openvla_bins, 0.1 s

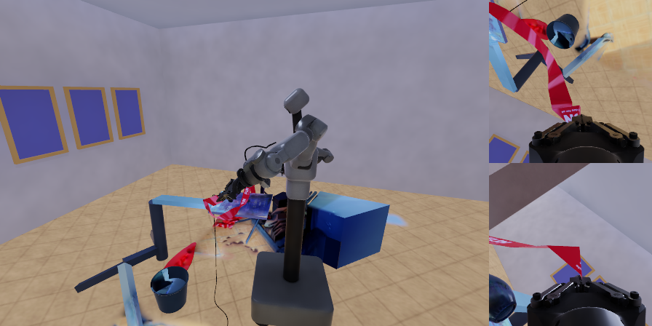R 69 11 1803, -93 -12 -35, -1 -94 34, 3. L -111 156 943, -65 54 53, -13 62 -78, 2. Camera 783, 0 -95 -30

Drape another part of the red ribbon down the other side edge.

127 130 124 128 126 127 0 127 129 124 128 126 132 0
